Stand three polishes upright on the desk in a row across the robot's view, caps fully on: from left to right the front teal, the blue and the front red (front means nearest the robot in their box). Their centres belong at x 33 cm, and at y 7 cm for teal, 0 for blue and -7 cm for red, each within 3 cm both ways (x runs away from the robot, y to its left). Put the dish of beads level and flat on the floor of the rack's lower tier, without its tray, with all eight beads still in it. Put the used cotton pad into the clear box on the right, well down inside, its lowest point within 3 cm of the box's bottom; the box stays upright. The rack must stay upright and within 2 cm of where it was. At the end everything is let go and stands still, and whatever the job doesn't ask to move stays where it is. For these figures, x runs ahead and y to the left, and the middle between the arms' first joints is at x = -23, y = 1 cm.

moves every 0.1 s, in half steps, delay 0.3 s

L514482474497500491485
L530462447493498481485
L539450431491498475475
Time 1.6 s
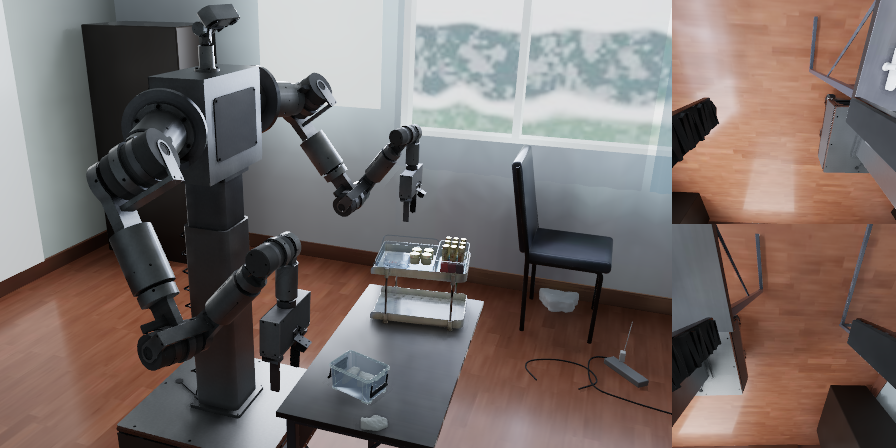C520 R474698565496600499466498406095e421678575 L565694820499600502467502406096e519678837

L545444423490498472478
L544442421487498471472
L544440421487498471477
L540446426491498474476
L535452432492498477481
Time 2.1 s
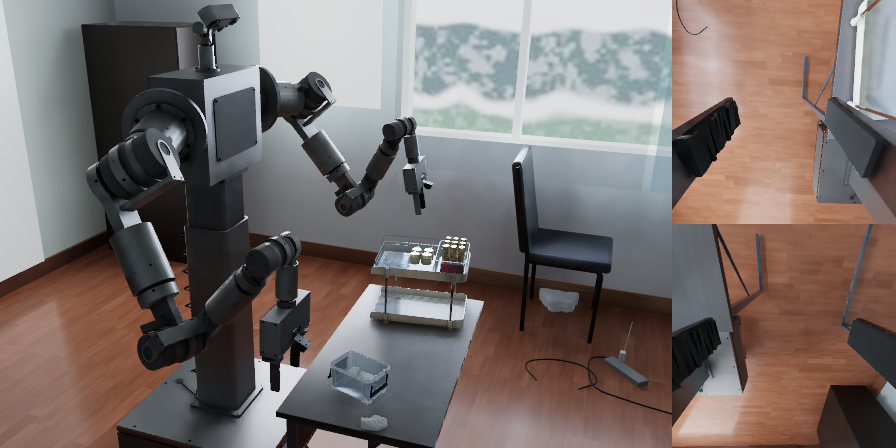C520 R474698565496600499466498406095e421678575 L576680801524597493469501405047e522675828

L520474465495500487494
L502494495
hold
hold
hold
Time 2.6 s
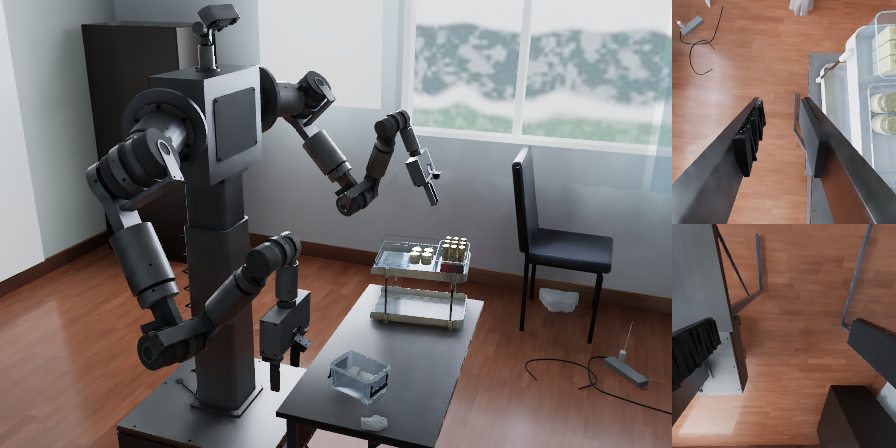C520 R474698565496600499466498406095e421678575 L583671789539591488470500404025e524672820

L502504480500498500500e496500489
L503514431501494496500e485500465
L499524373500490489500e469502441
L487528326500490481500e455500421
L471520298497494473500e443496412
L454508292494498470500e439490411
L441492304491502469500e439488418
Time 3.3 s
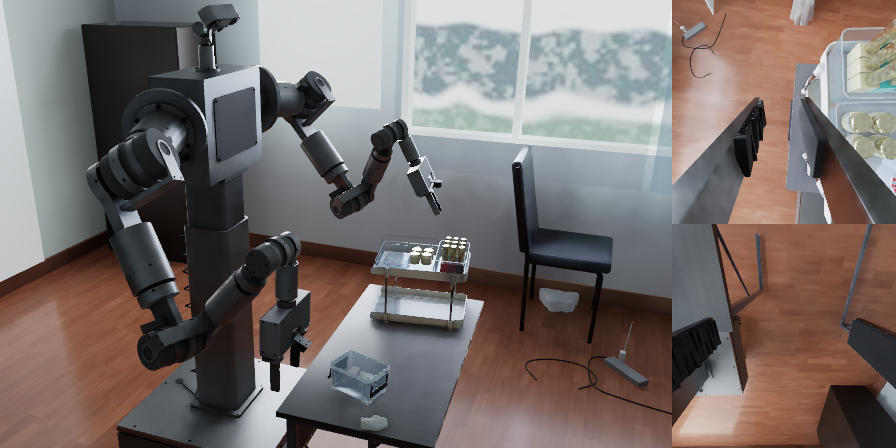C520 R474698565496600499466498406095e421678575 L583675763549587491478502403025e518672810

L443484344491506474500e449488440
L458488407492506484500e469494466
L482496468498502494500e488498489
L497500497
hold
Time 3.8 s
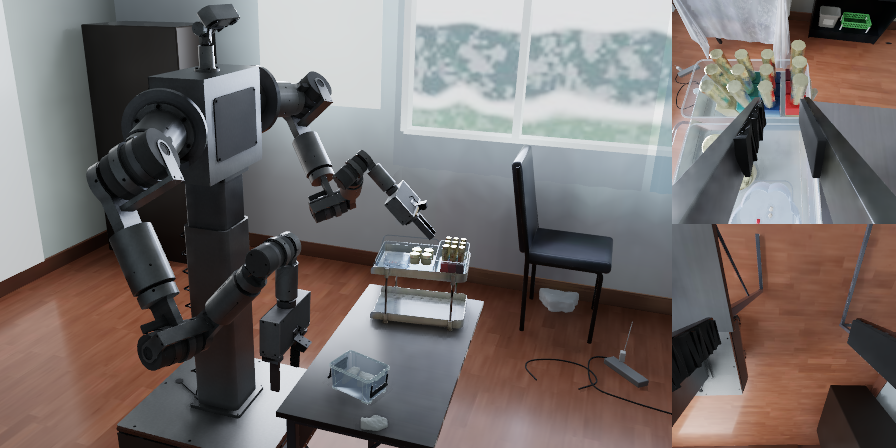C520 R474698565496600499466498406095e421678575 L571674718569571483476500403025e506670792

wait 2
L509508497
L517516494
L520516495
L520516497
L520518497
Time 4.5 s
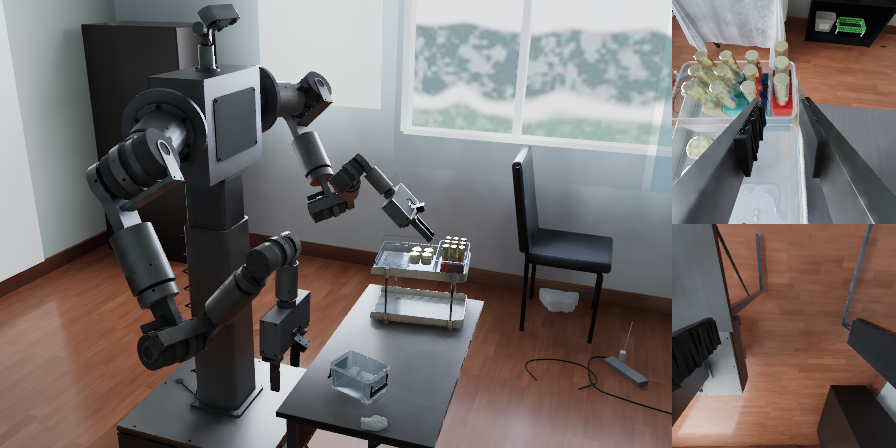C520 R474698565496600499466498406095e421678575 L572675716569571483476500403025e505669791

L520518497e519498512
L520516497e521498512
L522516496
L520518495
L520516495
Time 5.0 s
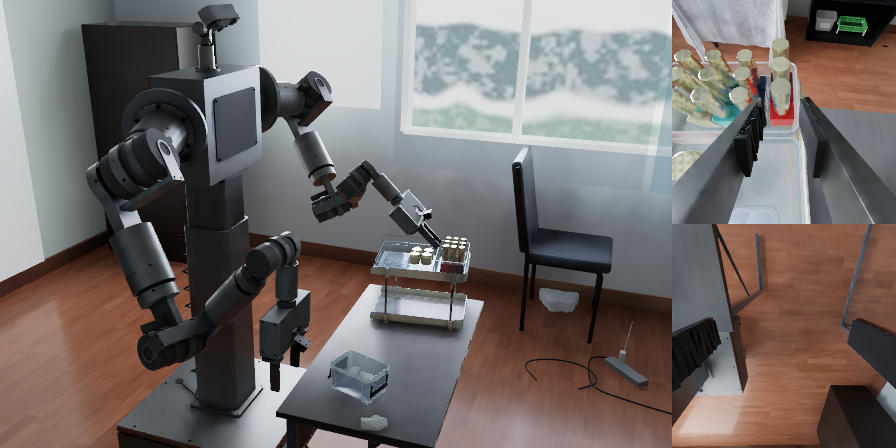C520 R474698565496600499466498406095e421678575 L578680715569571483476500403025e508669793

L520516497
L520516497
L512510498498500501495
L502502499498500501495
L498500501500500500490
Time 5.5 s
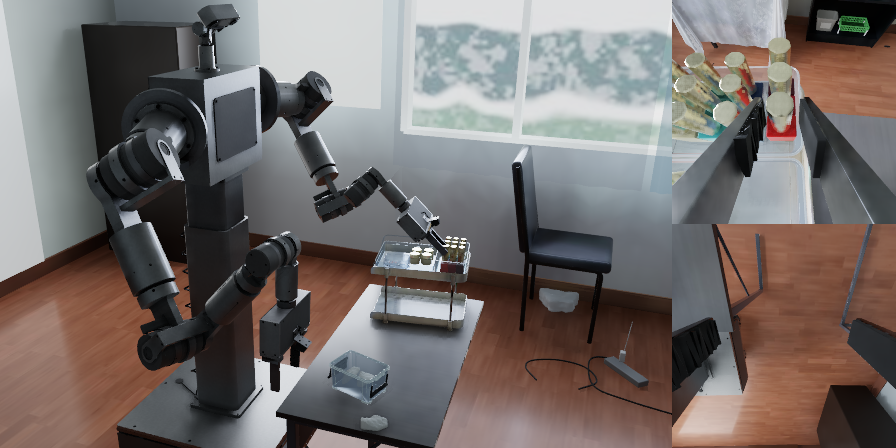C520 R474698565496600499466498406095e421678575 L583685714569571483476500403025e510669794

L500500500500500500490
L500500500500500500492
L500500500500498500495
L500500500500500500495
L500486500500500500505
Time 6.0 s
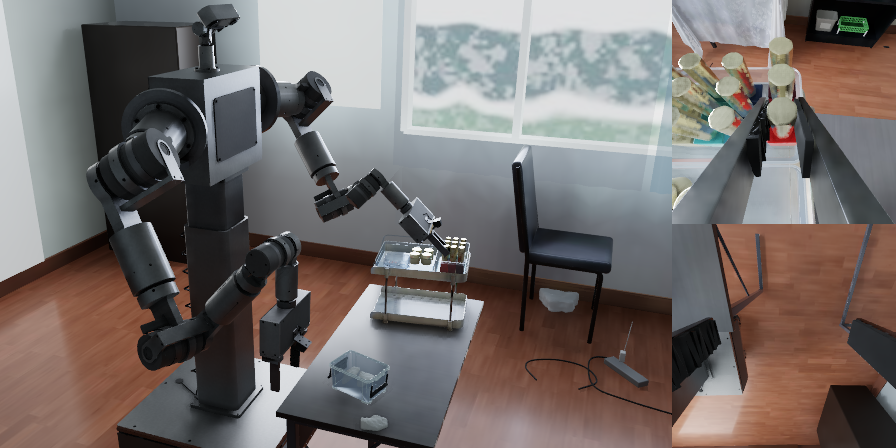C520 R474698565496600499466498406095e421678575 L583685714569571483476500403016e511668794

L501470502
L500454500
L499444498
L501440497
L501440497
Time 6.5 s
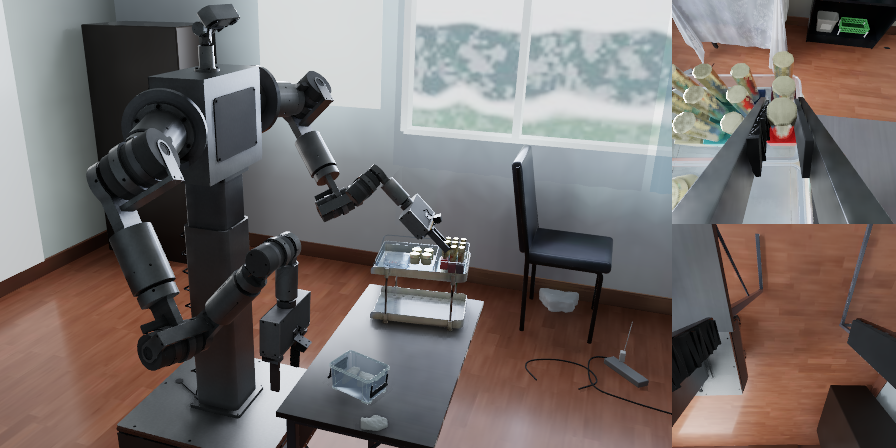C520 R474698565496600499466498406095e421678575 L583679714569571484477500403016e512666792

L492442484499504498500
L483442470499510498500e519470476
L483460470500518500500e521480495
L488476477500524500500
L490486484500524500500
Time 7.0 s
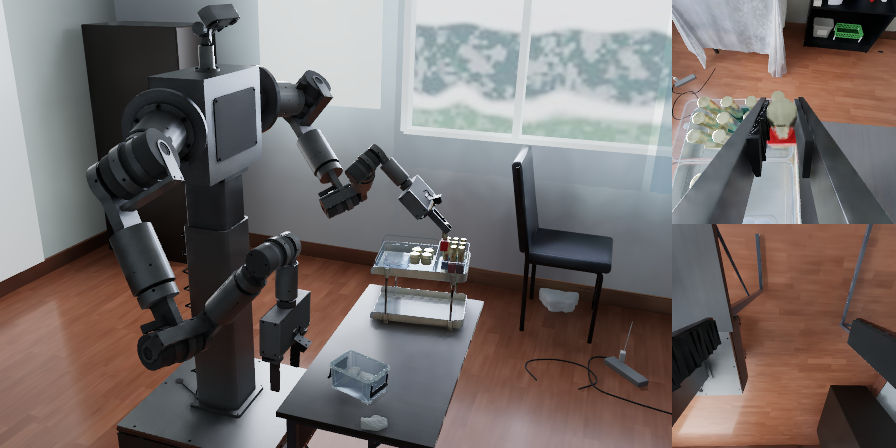C520 R474698565496600499466498406095e421678575 L581663711568571481473500404016e515661787

L493488486500522500500
L495494493500512500500
hold
hold
hold
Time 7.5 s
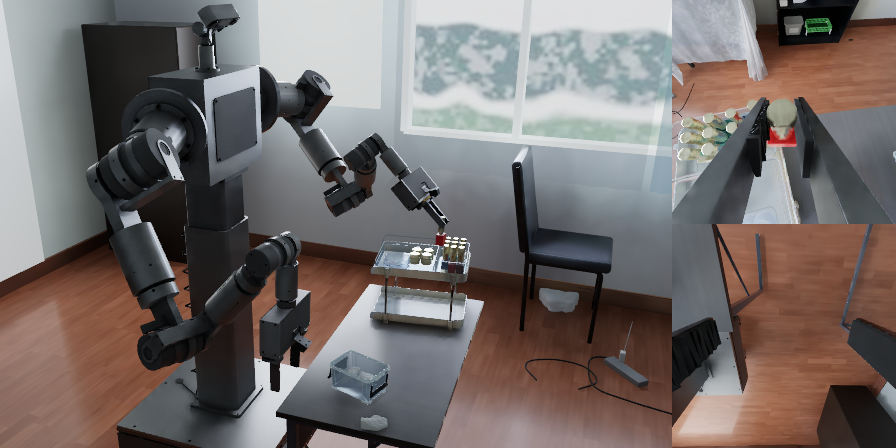C520 R474698565496600499466498406095e421678575 L579659706563571468455500411016e519659788

L499506492e497500499
L493520469502508499500e495502498
L483540440504518499500e490502495
L475560418504522499500e484504491
L466580404504526499500e481502488
L454596395504532501500e478502487
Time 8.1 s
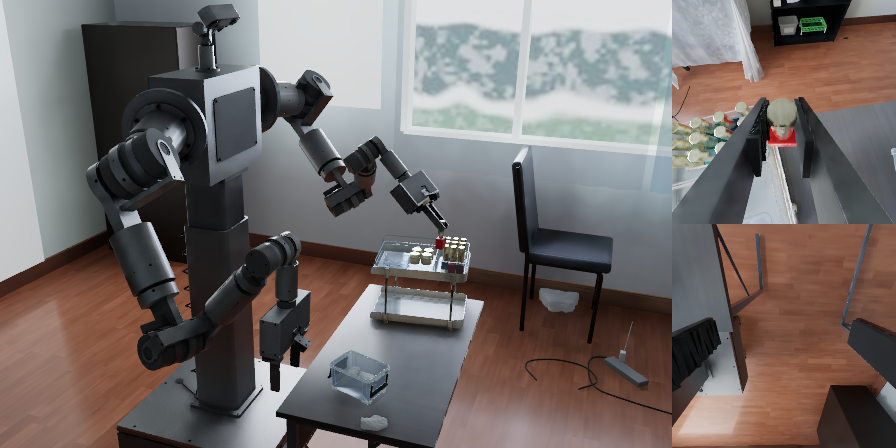C520 R474698565496600499466498406095e421678575 L577664698561571464448501414016e518660787

L446608396504532501500e474502482
L442616402503532501500e472502482
L438620414503530501500e472502482
L439614428501528502500e472500482
L443608442499526503500e473500484
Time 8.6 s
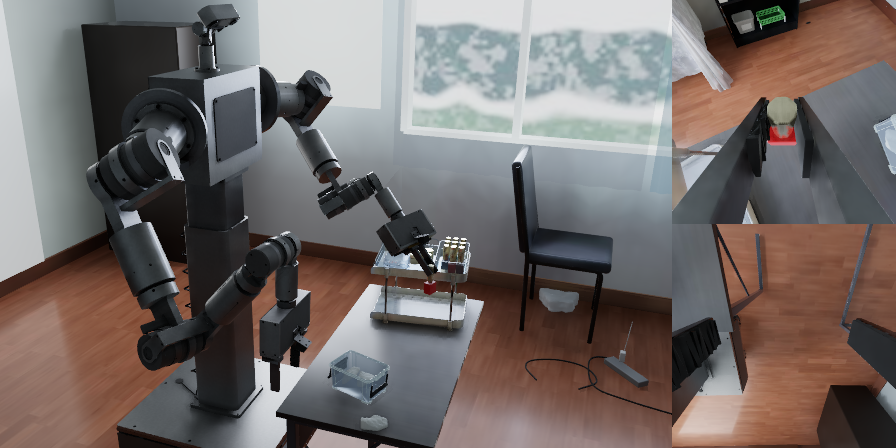C520 R474698565496600499466498406095e421678575 L564691669548572449425503434016e512660784

L450598456499520503500e475500483
L457582469498516501500e478498485
L467564480498514501500e481500490
L479546488500510500500e487500492
L489524493e492500494
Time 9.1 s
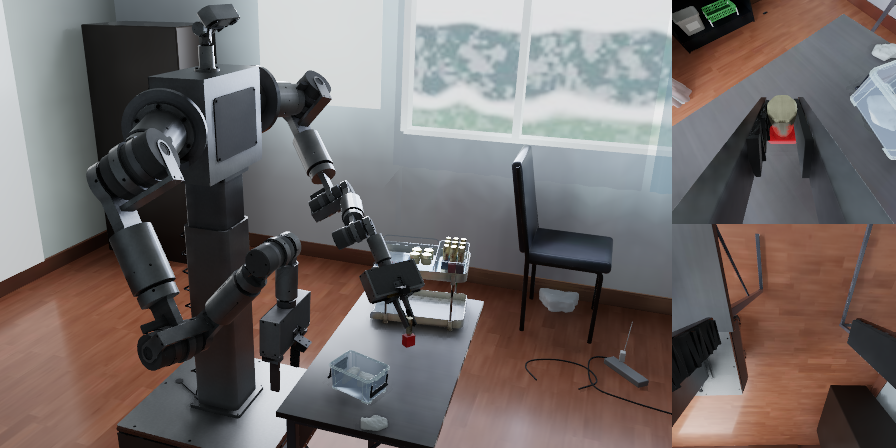C520 R474698565496600499466498406095e421678575 L549719654534571438412500452016e505660780

L495508498e497500499
hold
hold
hold
hold
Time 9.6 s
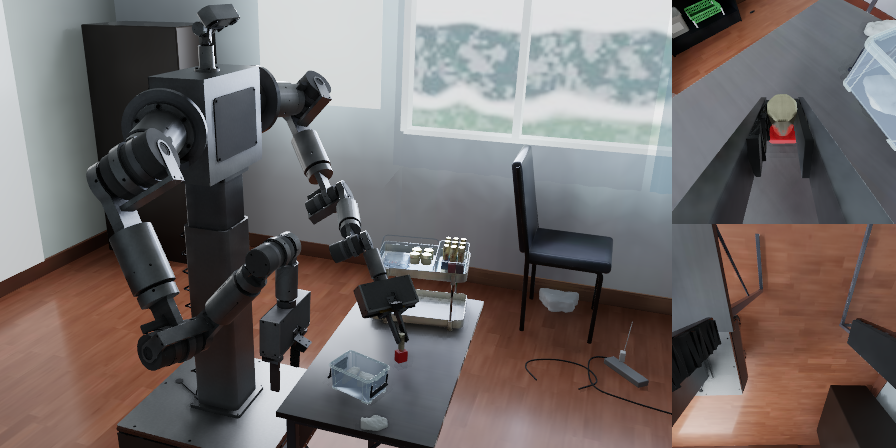C520 R474698565496600499466498406095e421678575 L546725652531571437410500456016e503660778

L500510500498500501500
L502520499
L501518502
L498510501
L500506500500502500514
L500502500500502500508e510498503
hold
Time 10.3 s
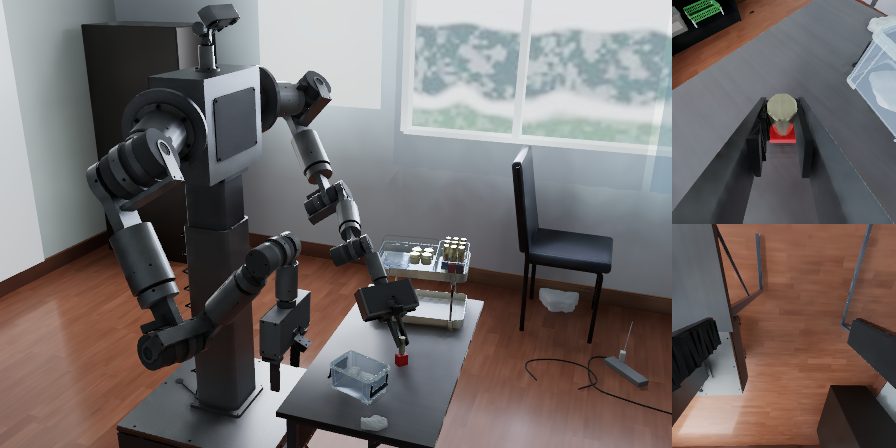C520 R474698565496600499466498406095e421678575 L546728652531570436410500456016e502660778

hold
hold
hold
hold
L493490511
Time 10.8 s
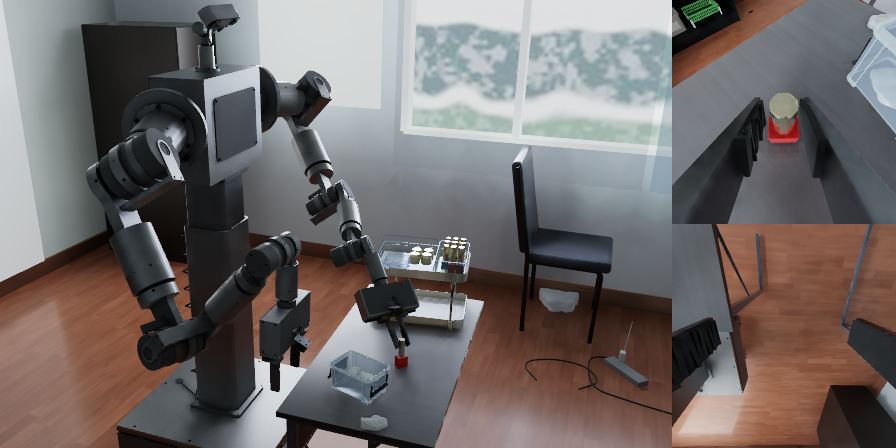C520 R474698565496600499466498406095e421678575 L546729652530570436410500457025e503661780

L488480521
L486472533
L482464540
L497448546498490501500
L511434549498480501500
L519422548500476500500e518504521
L526414548500472500500e519496510
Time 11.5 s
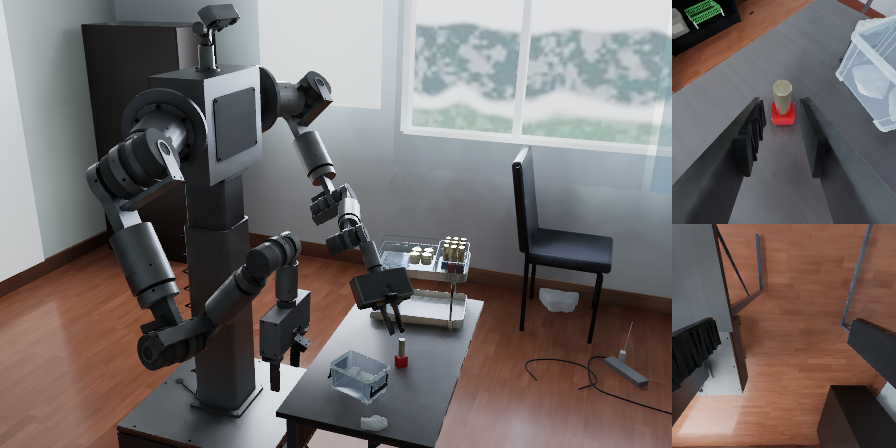C520 R474698565496600499466498406095e421678575 L543718661533570437411500454025e507666788

L528410549498470501500
L526410550498470501500
L528408549500472500500
L527406546498472501500
L524416543498474501500
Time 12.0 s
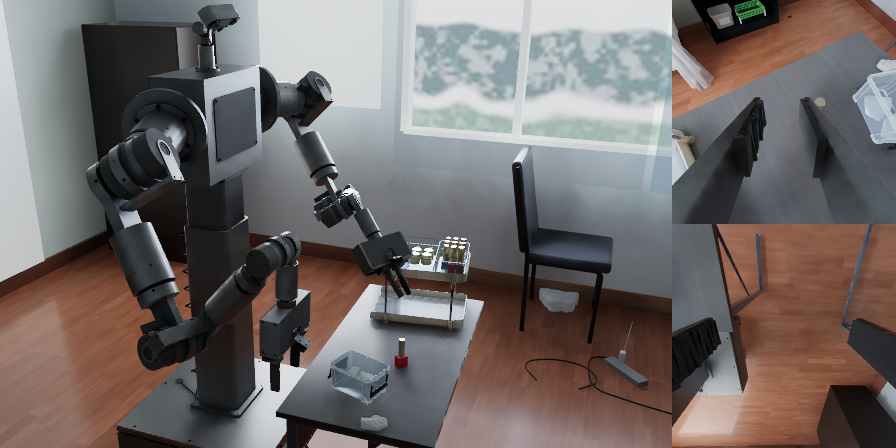C520 R474698565496600499466498406095e421678575 L551693678550571450429500429025e510666790

L520424539500476500500
L511458519500486500500
L502490499
hold
hold
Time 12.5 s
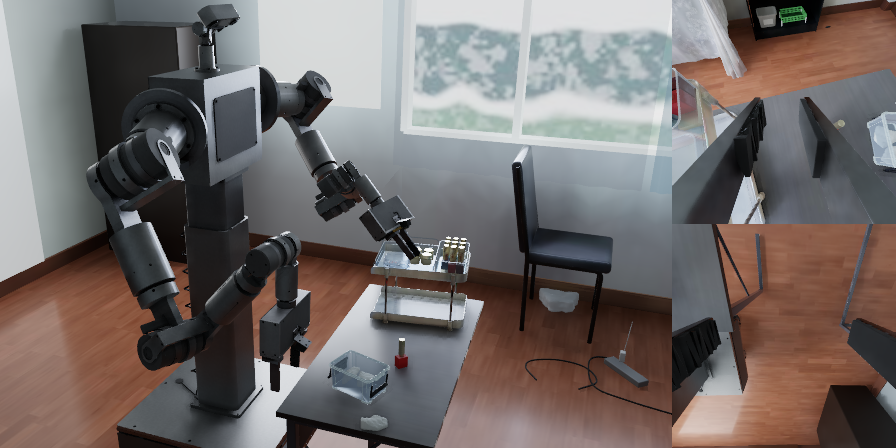C520 R474698565496600499466498406095e421678575 L556675687559571461444500417025e511664788

hold
L528504543498488501500e499516522
L587514643500462500500e498544560
L617524722502442499500e495558587
L585522686500452500500e492546573
L529512577500482500500e496518531
L504504511
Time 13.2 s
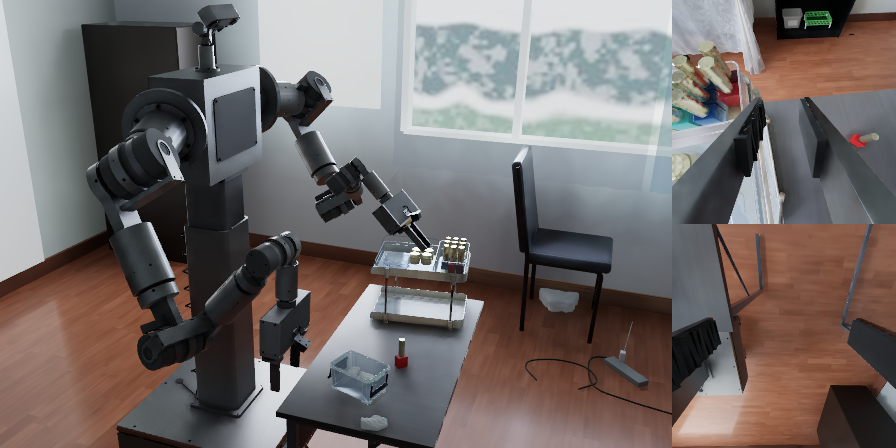C520 R474698565496600499466498406095e421678575 L572677715567570478469500405025e511668794

hold
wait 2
L508508497
L516516497
L518518498
L510512499
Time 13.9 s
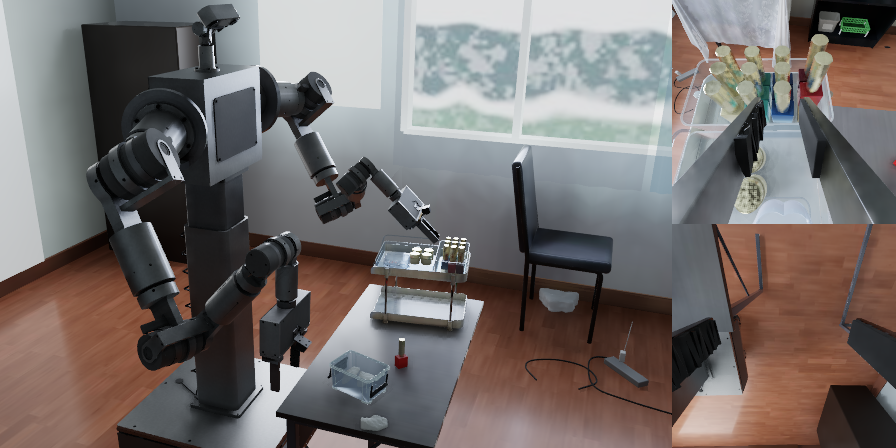C520 R474698565496600499466498406095e421678575 L577680725569570483476500403025e510672801

L510512499501498502500
L518518496
L520518495
L510510499
L510510499
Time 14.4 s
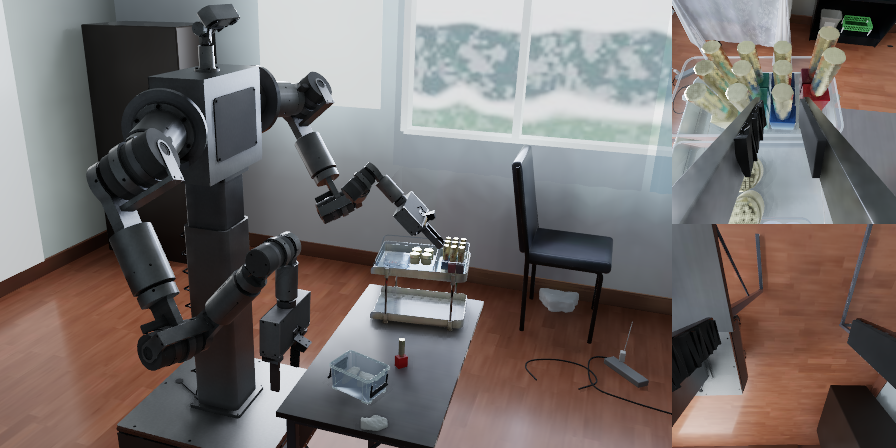C520 R474698565496600499466498406095e421678575 L581684724568571484477500403025e511672802

L516516497
L518520498
L510512499
L503502501500500500495
L502500499500500500495
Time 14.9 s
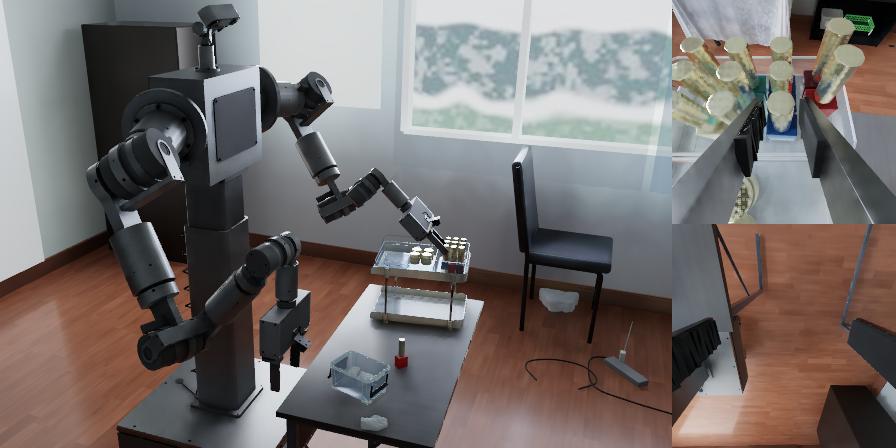C520 R474698565496600499466498406095e421678575 L585688723569571484477500403024e512672803

L500500500500500500490
L500498500500500500490
L500500500500500500492
L500500500500500500495
L500500500500500500495
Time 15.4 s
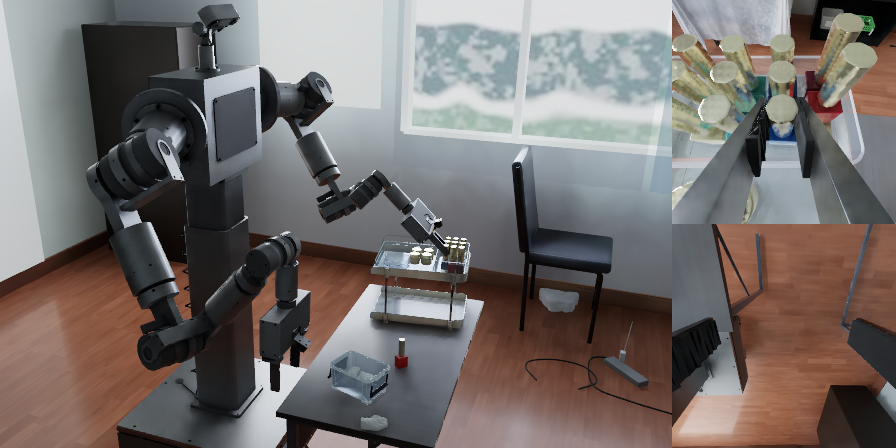C520 R474698565496600499466498406095e421678575 L585689723568571484477500403016e513672803

L500482500500500500505
L500464500
L501444497
L501432497
L501428497
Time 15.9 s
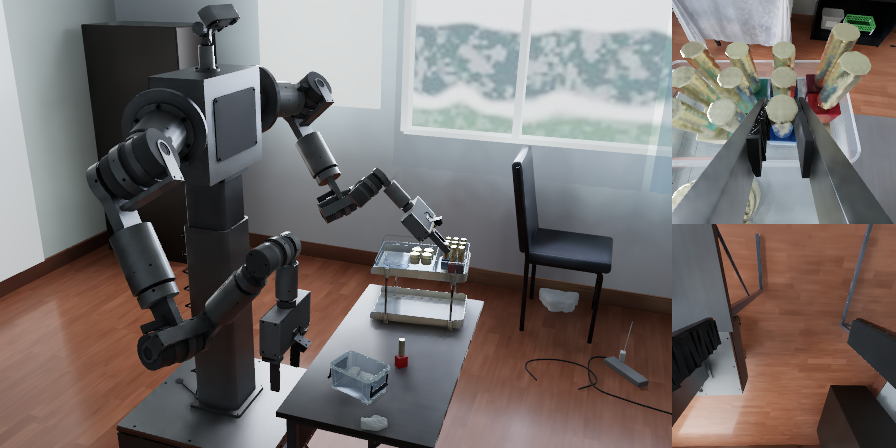C520 R474698565496600499466498406095e421678575 L585685723568571484477500403016e514670801

L501428497
L488430477499508498500
L474434456499514498500
L478454461500522500500
L483472470500530500500
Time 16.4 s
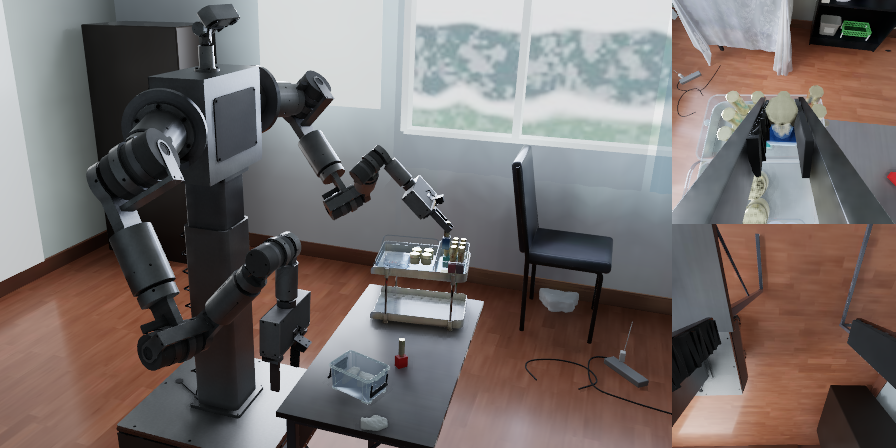C520 R474698565496600499466498406095e421678575 L584666721568571482475500403016e518665795

L485480476500530500500
L485482476500526500500
L493490487500514500500
hold
hold
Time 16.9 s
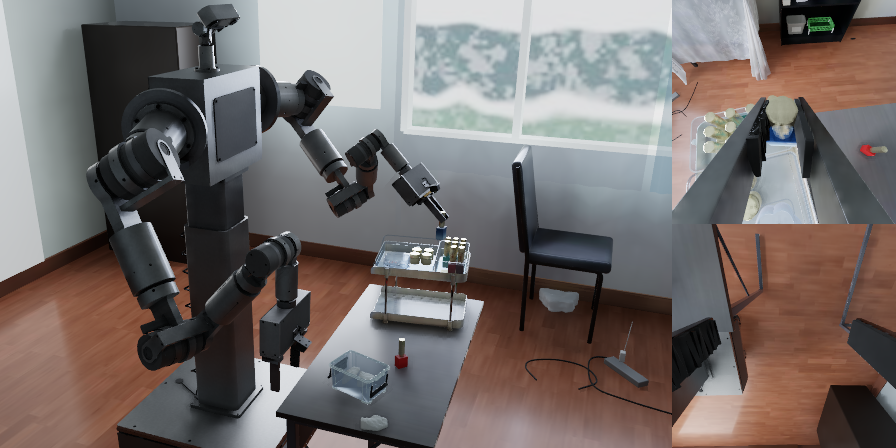C520 R474698565496600499466498406095e421678575 L579658712561571466451500413016e521661793

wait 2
L499506492e497500499
L494524470e491502493
L485548446e483502487
L476574428e476502481
L468596416503498501500e470502475
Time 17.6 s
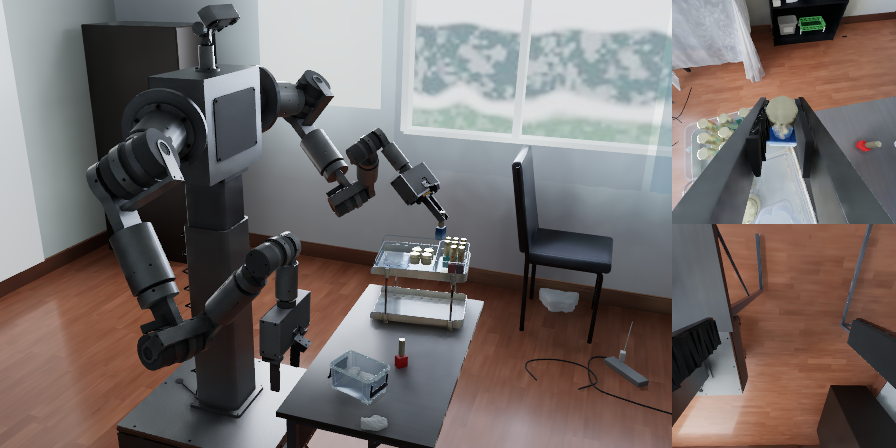C520 R474698565496600499466498406095e421678575 L578659709561571465450500413016e520661792

L460610410e464500470
L451620411501502502500e460502470
L449626421e456502471
L448628431502502499500e456500471
L448622444e456500473
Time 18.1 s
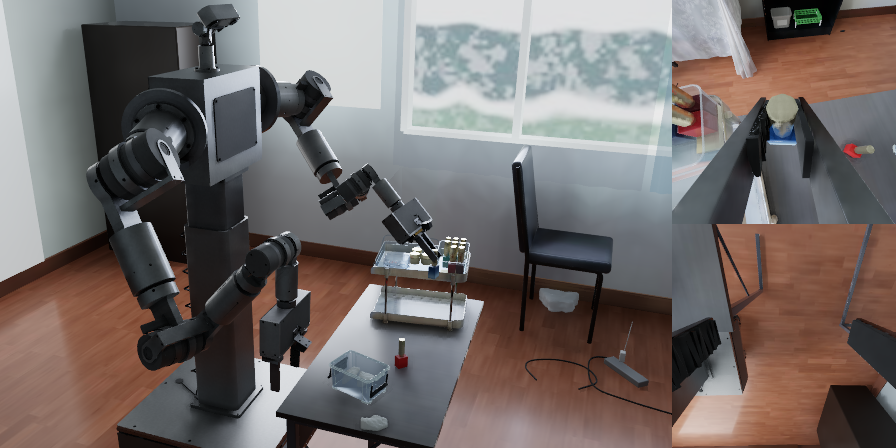C520 R474698565496600499466498406095e421678575 L569686685561571465450500413016e512662786

L453610457500504500500e460500476
L461594469e464500483
L470576481499502498500e469498484
L477552489e477500489
L488530496e485500495
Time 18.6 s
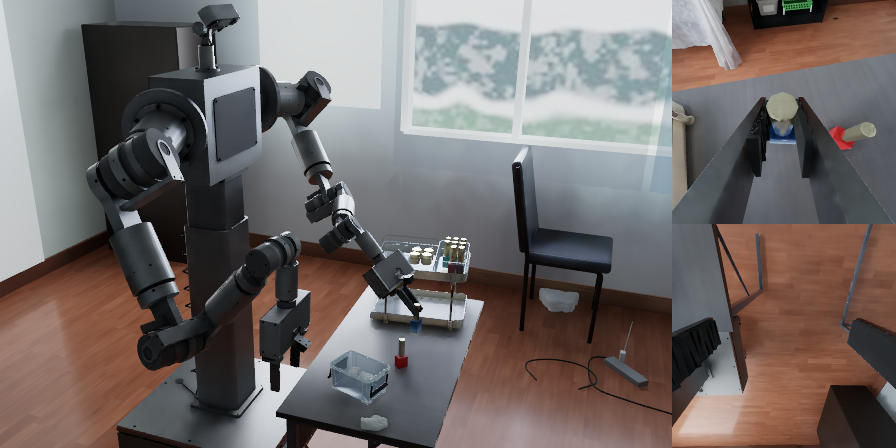C520 R474698565496600499466498406095e421678575 L557718670560571463448500415016e501661779

L495510498e495500498
hold
hold
hold
hold
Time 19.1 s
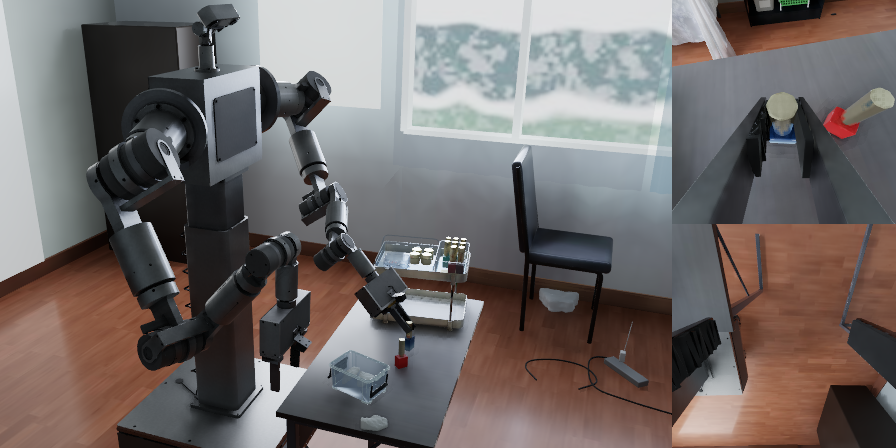C520 R474698565496600499466498406095e421678575 L553725669560571462447500415016e497661777

L500512500
L503524501
L501518502
L498510501
L500504500500502500514e511498502
L500500500500502500508e512498504
hold
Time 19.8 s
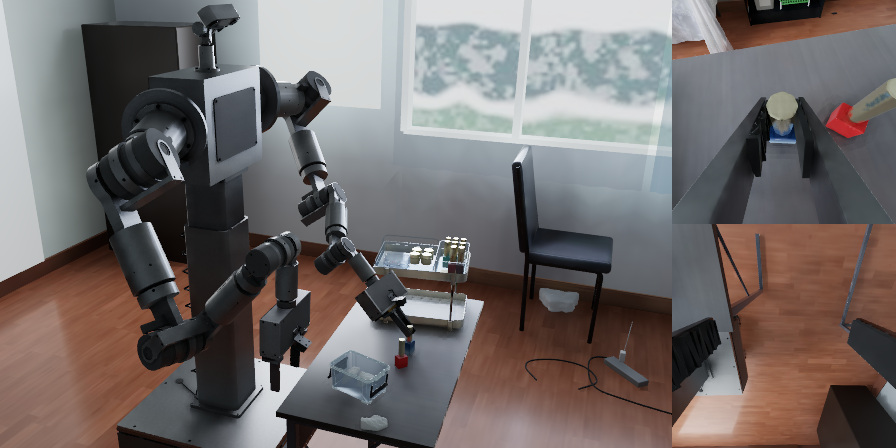C520 R474698565496600499466498406095e421678575 L554729669560571462447500415016e496661776

hold
hold
hold
hold
L489490506
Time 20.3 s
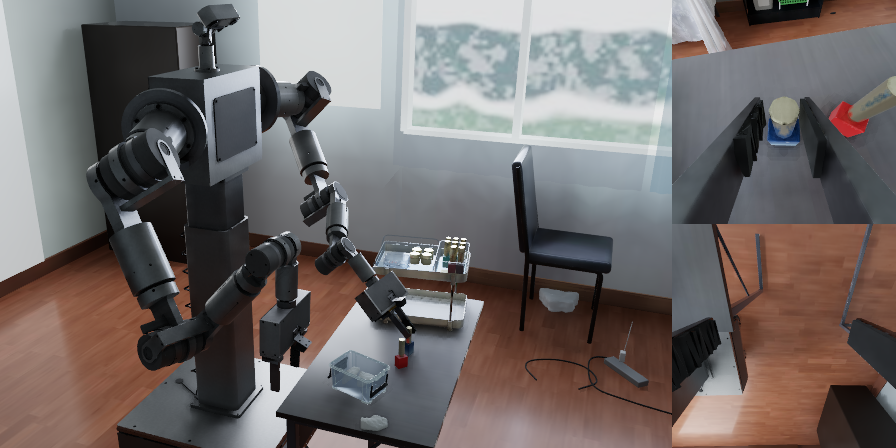C520 R474698565496600499466498406095e421678575 L554729669560571462446500416025e498661777

L479480514
L471472519
L464464523
L485446531501494502500
L509430537501488502500e536498517
L526418537498486501500e543490512
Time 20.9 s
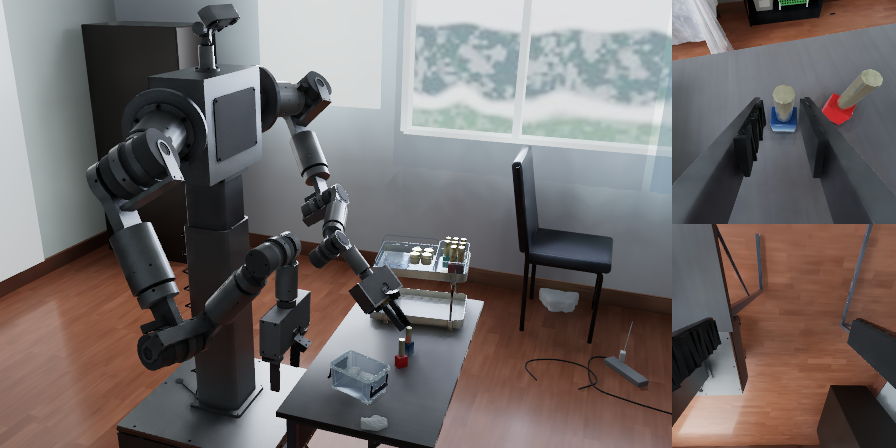C520 R474698565496600499466498406095e421678575 L547722673560570462447500416025e500664781

L538412542499484498500
L538410542499482498500
L537410540498482501500
L536410542500482500500
L537408540500484500500
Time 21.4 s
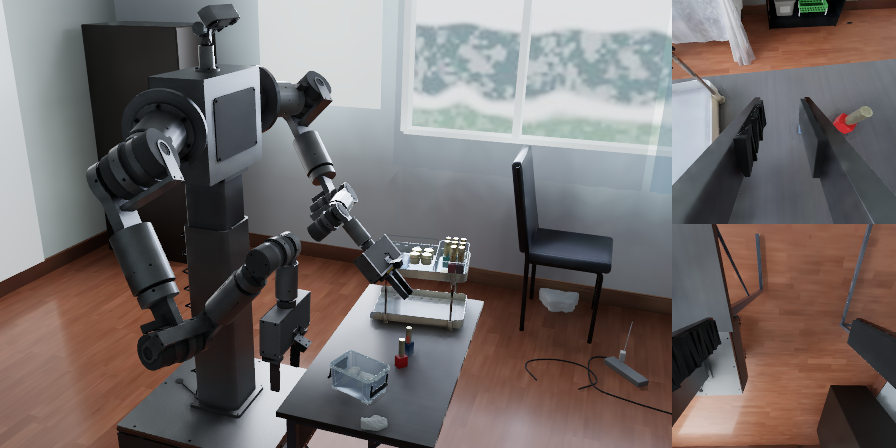C520 R474698565496600499466498406095e421678575 L554700685565571472460500408025e507663784

L534416535498486501500e537470491
L531422534497486499500
L519458519499492498500
L504492501
hold
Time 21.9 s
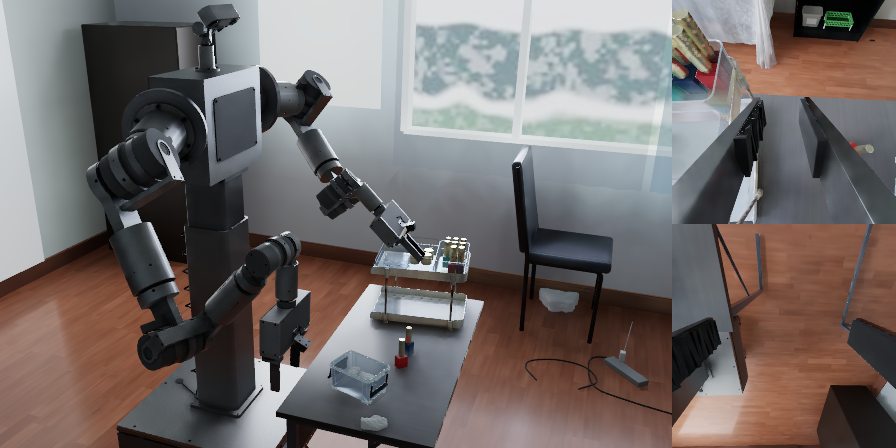C520 R474698565496600499466498406095e421678575 L563677696568571483475500403025e514657783

hold
L506504517e500512513
L524514562499502504500e499542551
L545522616499504504500e494572591
L562522656500500500500e488580615
L559514661501496497500e486568609
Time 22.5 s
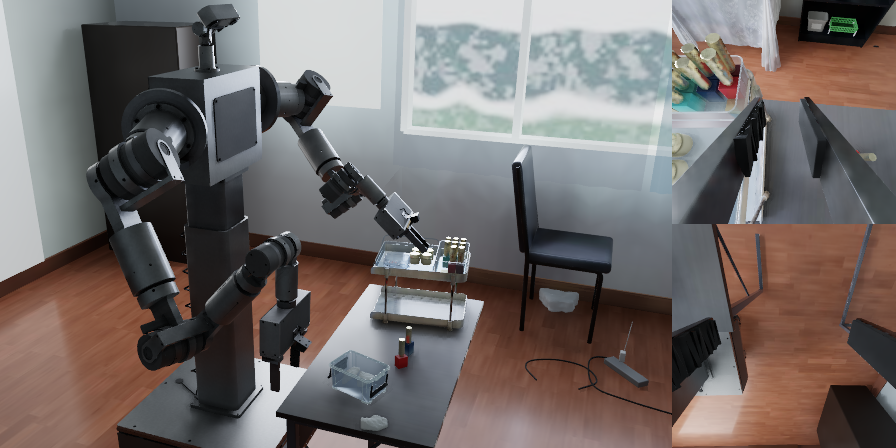C520 R474698565496600499466498406095e421678575 L567676702568571482475499403025e515660788

L541508617501494497500e488540574
L514504546e495514527
L502502506
hold
hold
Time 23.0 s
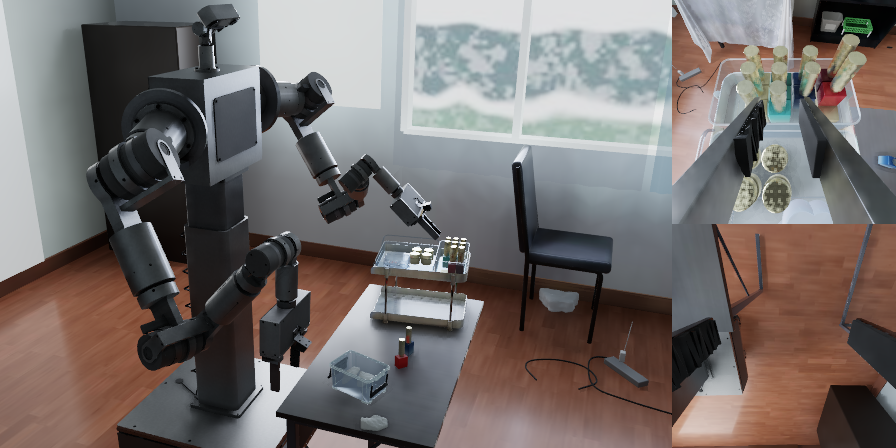C520 R474698565496600499466498406095e421678575 L578679734569570483477500403025e513674808

hold
L508508499
L516518497501502502500
L518520496
L510510499
L510510499
L518516496
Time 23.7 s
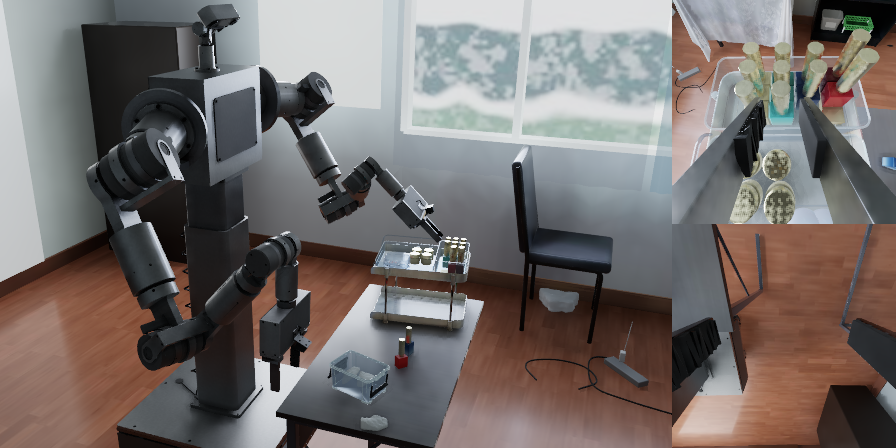C520 R474698565496600499466498406095e421678575 L581682733568571483476500403025e514674809

L520520497
L510512499
L510510499
L516516497
L518518498
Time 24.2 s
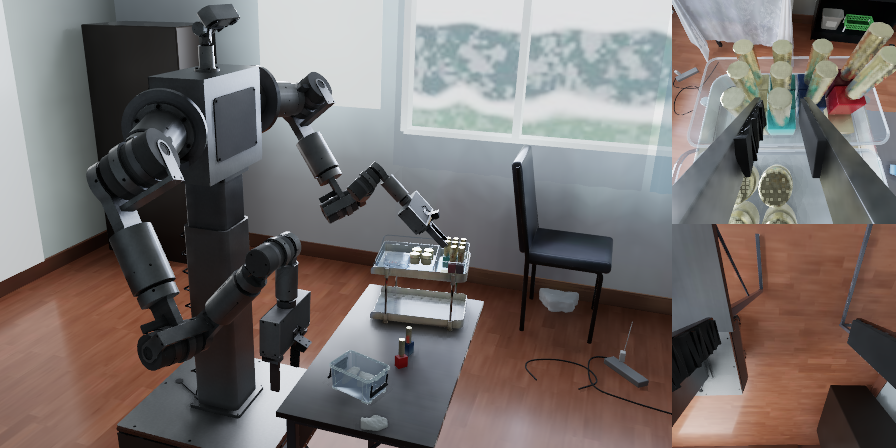C520 R474698565496600499466498406095e421678575 L585686732568571483476500403025e515674811

L510512499500500500495
L503502501500500500495
L500500500500500500490
L500500500500500500490
L500500500500500500492
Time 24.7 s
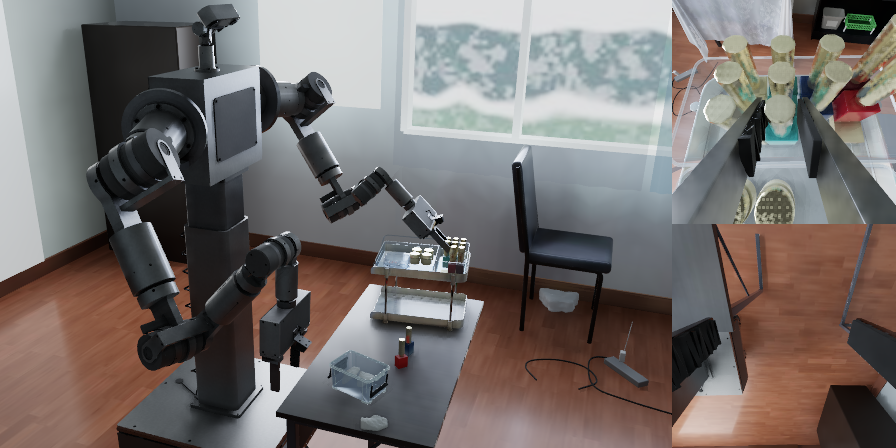C520 R474698565496600499466498406095e421678575 L588689731568571483476500403021e515674811

L500500500500500500495
L500500500500500500495
L500482500500500500505
L500464500
L501446497
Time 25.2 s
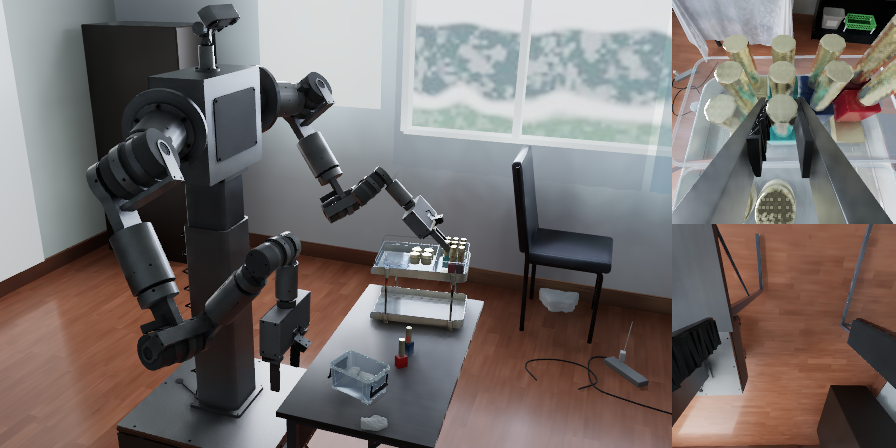C520 R474698565496600499466498406095e421678575 L588689731568571483476500403016e516673810

L501432497
L501428497
L501430497
L488432479499498498500
L478434461499496498500
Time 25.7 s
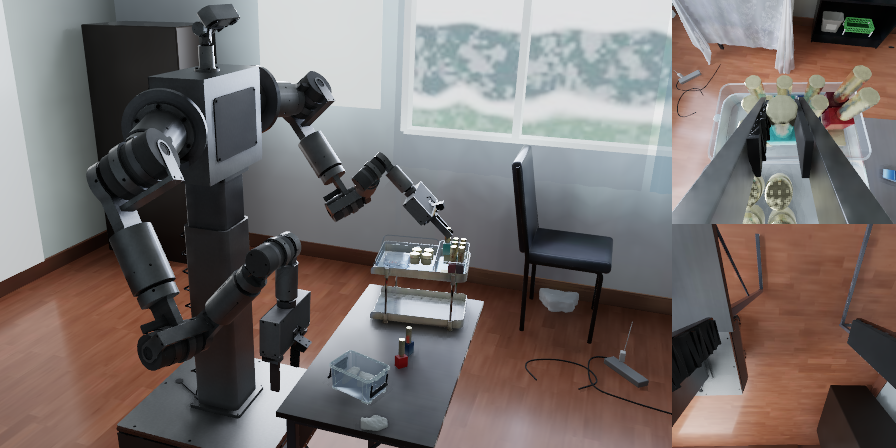C520 R474698565496600499466498406095e421678575 L588674732568571483476500403016e519668804

L470444451500488500500
L469454447500482500500
L482474466500490500500
L495494491
hold
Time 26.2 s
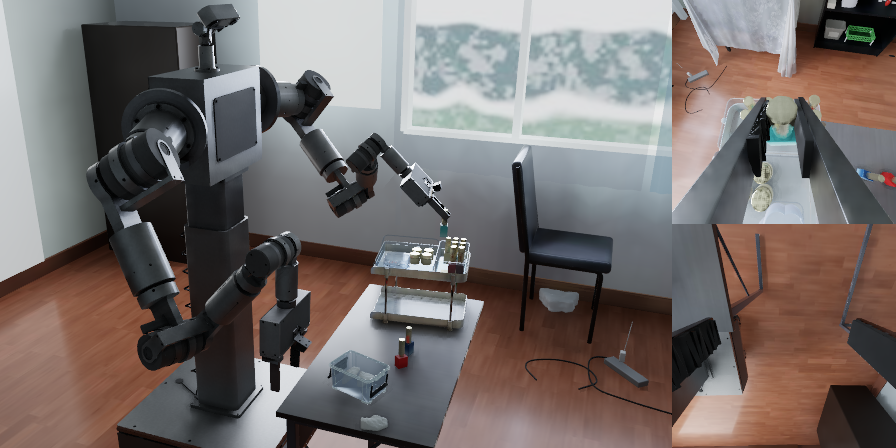C520 R474698565496600499466498406095e421678575 L582658722570571490485501401016e520660791

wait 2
L496508489e497502499
L489528462500502500500e490500491
L475556430502504499500e481498481
L462582410503504501500e472496474
L453602402503504501500e465494468
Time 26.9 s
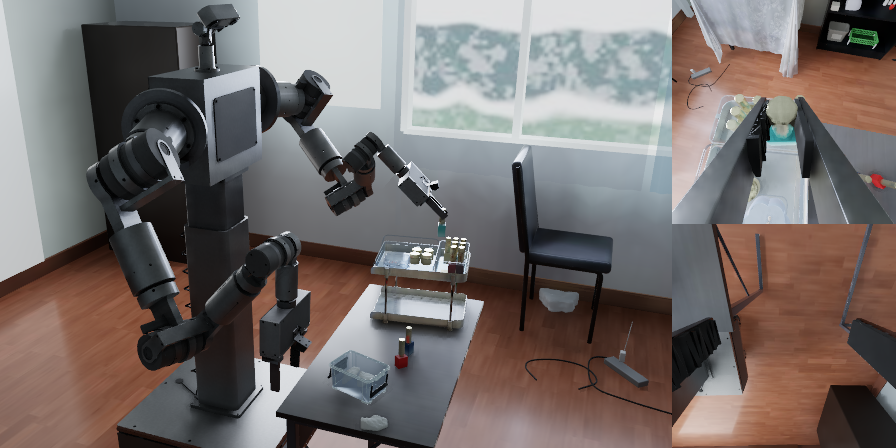C520 R474698565496600499466498406095e421678575 L580660717570571490485500401016e518657785

L447614404e462492465
L447618417e459490463
L451612435e458490464
L462600452500496500500e460490470
L472582468e465490472
